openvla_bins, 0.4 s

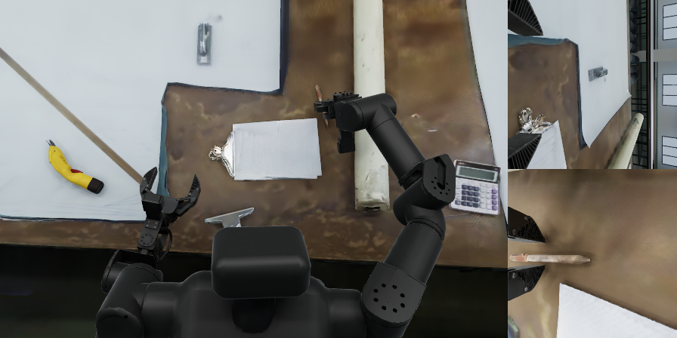R 222 -208 1365, -10 -24 97, -98 18 -6, 30. L -211 -3 1175, 19 -81 56, 98 19 -6, 108. Camera 1255, -1 -31 -95

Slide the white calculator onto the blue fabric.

128 128 127 127 129 128 76 128 128 128 128 128 128 255
